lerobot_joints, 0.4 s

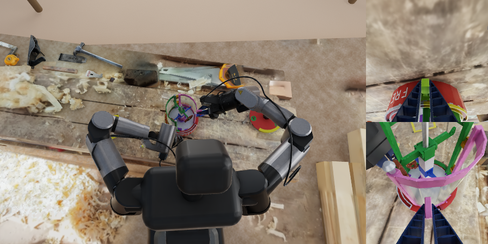R joints -70 -68 70 -91 52 -51 19, 401 -80 125, -1 70 -71, 100 2 1, 10. L joints -85 49 -93 -130 -126 -68 5, 297 59 35, 23 -11 -97, 42 91 0, 12. Camera -14 33 1271, 30 -2 -95, -5 -100 1
{"right_j1.pos": -69.9, "right_j2.pos": -68.0, "right_j3.pos": 70.4, "right_j4.pos": -91.0, "right_j5.pos": 52.2, "right_j6.pos": -51.4, "right_j7.pos": 19.5, "right_grip.pos": 10, "left_j1.pos": -85.0, "left_j2.pos": 48.9, "left_j3.pos": -93.2, "left_j4.pos": -129.6, "left_j5.pos": -126.4, "left_j6.pos": -68.4, "left_j7.pos": 4.9, "left_grip.pos": 12}

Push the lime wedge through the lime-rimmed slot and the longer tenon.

{"right_j1.pos": -69.9, "right_j2.pos": -68.0, "right_j3.pos": 70.4, "right_j4.pos": -91.0, "right_j5.pos": 52.2, "right_j6.pos": -51.4, "right_j7.pos": 19.5, "right_grip.pos": 0, "left_j1.pos": -86.8, "left_j2.pos": 48.3, "left_j3.pos": -94.2, "left_j4.pos": -127.7, "left_j5.pos": -125.3, "left_j6.pos": -66.6, "left_j7.pos": 5.2, "left_grip.pos": 0}
